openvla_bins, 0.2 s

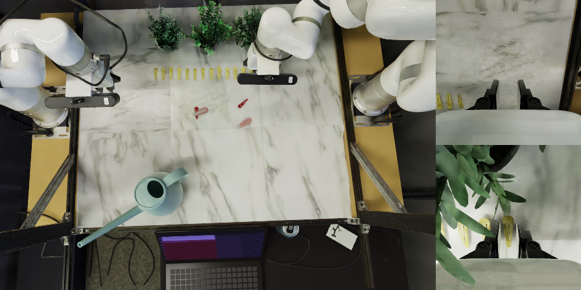R 144 -256 1014, 0 18 98, 100 0 0, 19. L -338 -174 885, 0 17 99, -100 3 -1, 23. Camera 967, 0 -17 -98

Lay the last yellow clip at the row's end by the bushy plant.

128 128 125 128 128 128 77 128 128 128 128 128 128 68
